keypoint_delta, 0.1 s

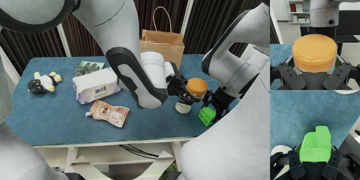R 348 644 437, -23 97 -10, 40 1 -92, 58. L 259 525 468, 93 35 11, 12 0 -99, 82. Camera 692, 2 75 67, 100 -2 0

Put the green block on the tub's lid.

R500501500507501482493499515 L500500500499500512502500488
